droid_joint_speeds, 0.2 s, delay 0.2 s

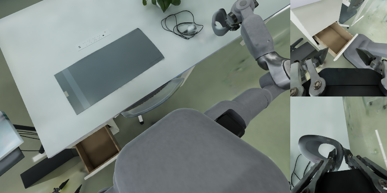R joints -74 9 51 70 138 -16 71, 385 -844 152, 18 -52 -83, -98 -4 -19, 26. L joints 133 -35 -72 -86 -37 -15 69, 146 478 -39, 36 -62 -70, -76 -63 17, 88. Camera 96 19 915, 26 -17 -95, -56 -83 0

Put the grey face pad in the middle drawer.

[-0.21, -0.02, 0.19, 0.04, 0.03, 0.02, 0.01, 1.00, 0.27, 0.08, -0.19, -0.07, -0.21, 0.04, 0.00, 0.00]
